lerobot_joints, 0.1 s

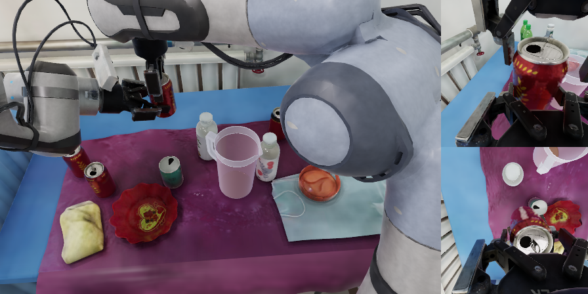R joints 24 22 14 -83 -5 105 -51, 545 88 318, 0 0 -100, -100 0 0, 88. L joints 7 1 -12 -135 -88 126 -50, 552 88 273, 32 -85 -42, -94 -35 0, 66. Camera -70 -38 818, 64 -2 -77, -6 -100 -2
{"right_j1.pos": 24.3, "right_j2.pos": 22.4, "right_j3.pos": 14.4, "right_j4.pos": -83.3, "right_j5.pos": -5.0, "right_j6.pos": 105.2, "right_j7.pos": -51.3, "right_grip.pos": 99, "left_j1.pos": 6.7, "left_j2.pos": 1.0, "left_j3.pos": -11.7, "left_j4.pos": -135.0, "left_j5.pos": -88.4, "left_j6.pos": 125.6, "left_j7.pos": -50.2, "left_grip.pos": 75}

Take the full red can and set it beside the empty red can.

{"right_j1.pos": 24.1, "right_j2.pos": 22.4, "right_j3.pos": 14.3, "right_j4.pos": -83.6, "right_j5.pos": -5.0, "right_j6.pos": 105.9, "right_j7.pos": -51.2, "right_grip.pos": 100, "left_j1.pos": 6.7, "left_j2.pos": 1.0, "left_j3.pos": -11.7, "left_j4.pos": -135.0, "left_j5.pos": -88.4, "left_j6.pos": 125.6, "left_j7.pos": -50.2, "left_grip.pos": 29}
